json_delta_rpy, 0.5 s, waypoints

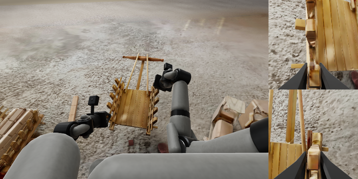R 615 -75 230, 61 24 -76, -9 -93 -36, 21. L 428 190 197, 65 -40 -65, -18 -91 37, 18. Base. Camera 64 60 770, 69 -1 -72, -1 -100 0

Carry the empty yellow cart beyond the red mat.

{"right": {"position": {"x": -18.6, "y": 99.4, "z": -59.5}, "rotation": {"roll": 1.1, "pitch": 4.4, "yaw": 11.7}, "grip": 0.00}, "left": {"position": {"x": -69.5, "y": 56.9, "z": -40.2}, "rotation": {"roll": 1.0, "pitch": 4.5, "yaw": 11.5}, "grip": 0.00}}
